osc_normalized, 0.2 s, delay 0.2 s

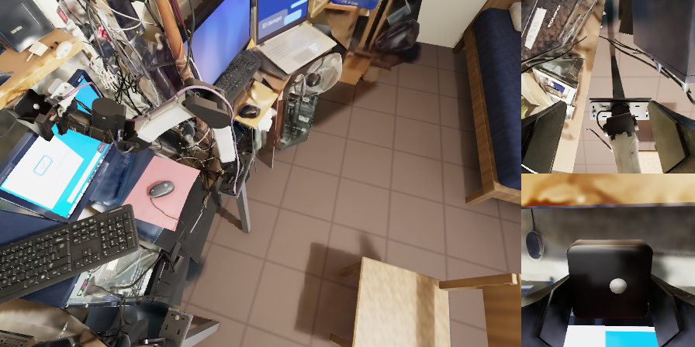R 453 -138 409, 87 10 49, 11 -99 0, 72. L 187 353 305, 46 0 -89, 1 -100 0, 87. Camera -231 108 885, 14 -44 -89, -96 -29 0

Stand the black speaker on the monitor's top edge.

[0.021, 0.001, -0.030, 0.002, -0.009, 0.003, -0.36, 0.000, 0.000, 0.000, 0.000, 0.000, 0.000, -1.00]
